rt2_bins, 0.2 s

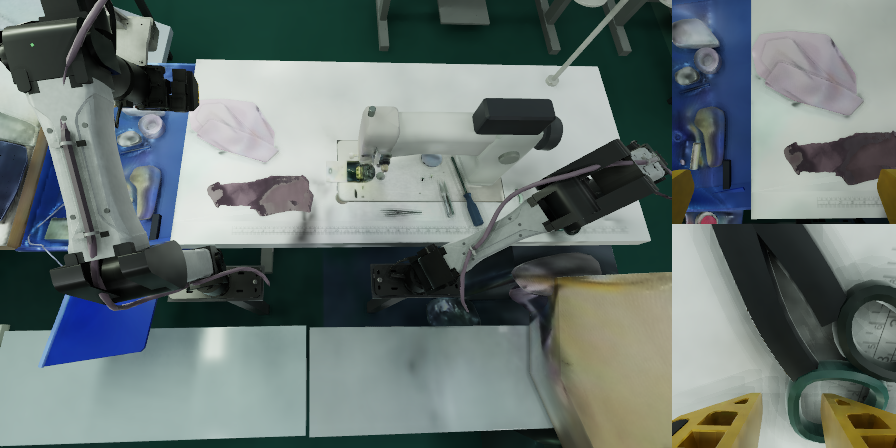R 168 -613 21, -1 1 -100, -99 -10 1, 28. L 272 270 326, 49 0 -87, -2 -100 -1, 94. Camera -129 -1 840, 31 -5 -95, -2 -100 5

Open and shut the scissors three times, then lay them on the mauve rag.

0 128 128 124 128 128 128 178 128 128 128 128 128 128 0
